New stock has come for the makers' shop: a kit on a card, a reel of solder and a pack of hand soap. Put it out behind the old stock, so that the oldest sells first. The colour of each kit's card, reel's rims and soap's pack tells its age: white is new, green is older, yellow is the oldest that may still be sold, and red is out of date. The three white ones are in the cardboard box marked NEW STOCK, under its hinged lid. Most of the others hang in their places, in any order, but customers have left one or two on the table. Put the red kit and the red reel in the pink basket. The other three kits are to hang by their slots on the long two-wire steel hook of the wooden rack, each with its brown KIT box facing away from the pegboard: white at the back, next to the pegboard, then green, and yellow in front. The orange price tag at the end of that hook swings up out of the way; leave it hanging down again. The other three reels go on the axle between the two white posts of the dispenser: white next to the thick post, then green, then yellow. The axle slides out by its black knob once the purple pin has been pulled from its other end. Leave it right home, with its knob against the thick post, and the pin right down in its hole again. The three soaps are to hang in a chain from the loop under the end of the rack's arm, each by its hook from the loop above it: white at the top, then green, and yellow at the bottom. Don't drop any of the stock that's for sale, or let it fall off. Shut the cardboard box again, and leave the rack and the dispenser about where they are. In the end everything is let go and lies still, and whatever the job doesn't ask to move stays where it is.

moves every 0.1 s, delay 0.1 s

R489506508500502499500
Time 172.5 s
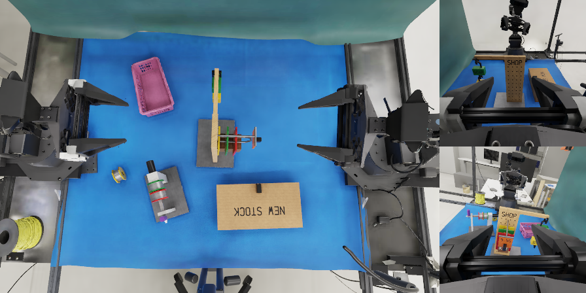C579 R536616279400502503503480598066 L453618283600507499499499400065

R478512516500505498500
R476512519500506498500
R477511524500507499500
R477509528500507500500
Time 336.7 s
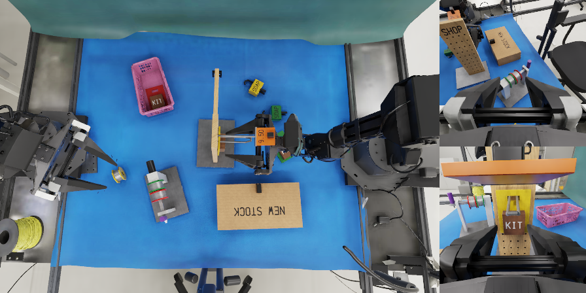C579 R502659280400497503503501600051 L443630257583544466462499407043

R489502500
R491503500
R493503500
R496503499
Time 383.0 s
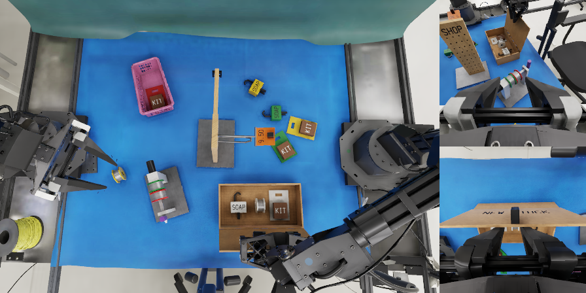C579 R528656221502600500400502502026 L443630257583544466462499407043

R496494494498499503500
R496494494498499503500
R496494494498499503500
R496494494498499503500
R496494494498499503500
R496494494498499503500
R496494494498499503500
R495494495498500503500
R496494495498499502500
R496494495498499502500
R496494495498499503500
R495494495498499503500
R496494495499499503500
R496494495499500503500
R496494495498499503500
R496494495498499503500
R496494495498499503500
R496494495
R496494496
R496494495
R496494495
R496494495
R496494495
R496494495
R497494496
R498496497
R498496498
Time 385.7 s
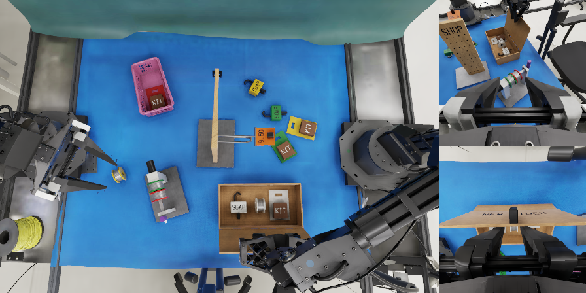C579 R527656221500600500400500502026 L443630257583544466462499407043

R498495499
R498496499
R499496499
R499496499
R498486509500500500523
R497474518499500500523
R497473523498507500513
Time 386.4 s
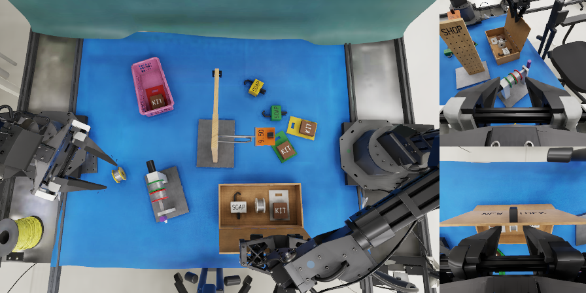C579 R528653222501600500400501500047 L443630257583544466462499407043

R495478524497515501500
R498491516498520500500
R501501510498522500500
R504506507499523500500
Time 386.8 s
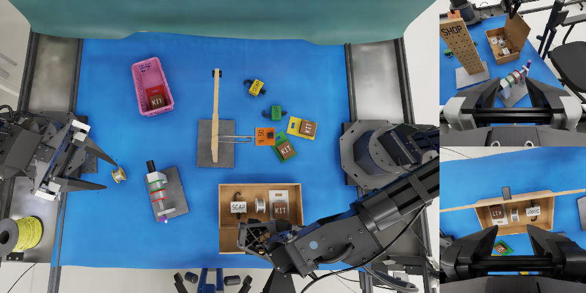C579 R526649227501600497402501521049 L443630257583544466462499407043

R505506506499524500500
R505503507499524500500
R505501508499524499500
R505499509500523499500
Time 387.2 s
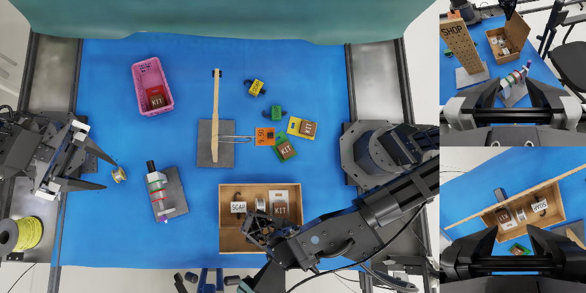C579 R528651227500600496412502548049 L443630257583544466462499407043

R505498509500523499500
R505497509500524500500
R505497509500524500500
R504499510500524499500
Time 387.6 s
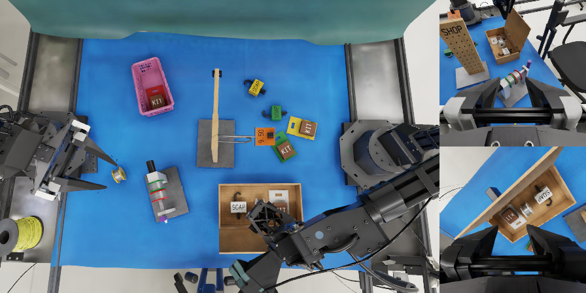C579 R530650229500600496429503571049 L443630257583544466462499407043

R503501510500523499500
R503506511499524499500
R502509511499524499500
R502512511498523498500
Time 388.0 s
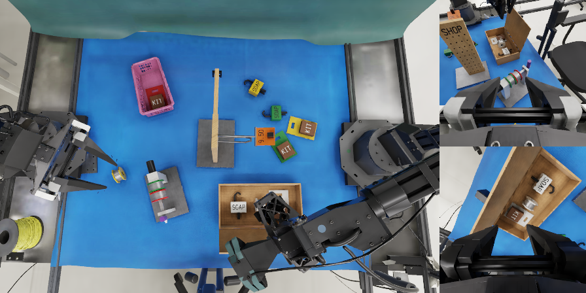C579 R531652230500600495452504588049 L443630257583544466462499407043

R502515511497523498500
R502518511497524498500
R502520511497524498500
R503521511497523498500
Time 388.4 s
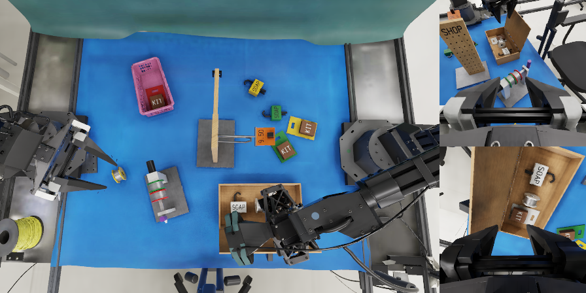C579 R531658232501600491479509597049 L443630257583544466462499407043

R504522512497523498500
R504520511497524498500
R506518511498524498500
R506514509499524498500
